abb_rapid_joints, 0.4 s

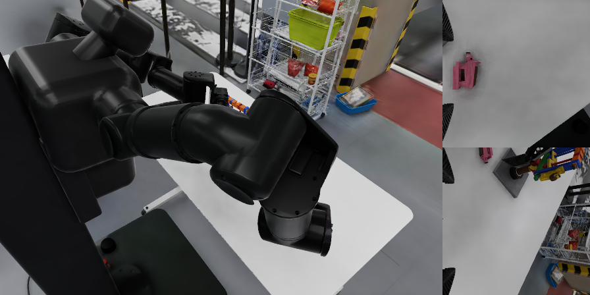R joints 4 -122 54 -125 -74 -35 10, 354 -327 216, 60 56 -58, 68 -73 0, 94. L joints -56 22 -82 -107 -25 46 -83, 352 -31 68, -9 -14 -99, -82 57 0, 73. Camera -163 -689 924, 45 57 -69, 79 -61 1
T_ROB_R: MoveAbsJ [3.7,-122.2,54.1,-124.6,-73.8,-34.9,10.3], vmax, fine, tool0;
T_ROB_R: g_MoveTo 93.6;
T_ROB_L: MoveAbsJ [-56.3,22.2,-82.0,-106.7,-25.1,45.8,-83.4], vmax, fine, tool0;
T_ROB_L: g_MoveTo 73.2;

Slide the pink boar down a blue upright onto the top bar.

T_ROB_L: MoveAbsJ [-56.5,21.2,-83.1,-105.1,-25.3,45.4,-82.6], vmax, fine, tool0;
T_ROB_L: g_MoveTo 73.3;
